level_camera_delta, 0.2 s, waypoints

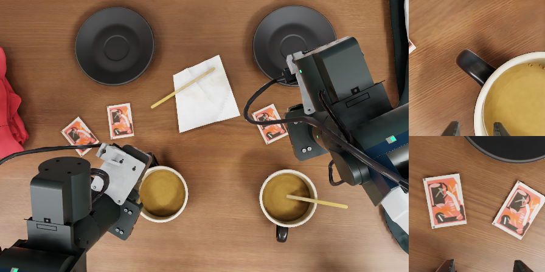R 122 566 81, -7 97 24, 95 -1 31, 34. L -161 615 -15, 22 89 39, 87 0 -49, 21. Camera 718, -6 99 10, 100 6 0

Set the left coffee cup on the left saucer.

R500500500500500500501 L500500500500500500503
